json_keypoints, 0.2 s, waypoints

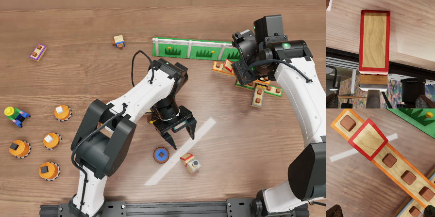R 396 -213 167, 35 4 -93, 40 -91 11, 58. L 198 -23 102, -60 -36 -71, 52 -85 0, 58. Camera 20 38 903, 33 -1 -94, -2 -100 0
{"right": {"points": [353.4, -218.6, 279.0, 379.9, -178.1, 162.6, 411.3, -248.5, 171.0]}, "left": {"points": [270.6, 20.5, 186.9, 218.5, -56.4, 101.5, 178.1, 10.1, 101.7]}}

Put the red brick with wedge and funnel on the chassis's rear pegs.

{"right": {"points": [353.4, -218.4, 279.2, 380.0, -177.9, 162.8, 411.2, -248.1, 171.2]}, "left": {"points": [248.6, 10.7, 185.8, 196.9, -66.3, 100.3, 156.2, 0.3, 100.5]}}
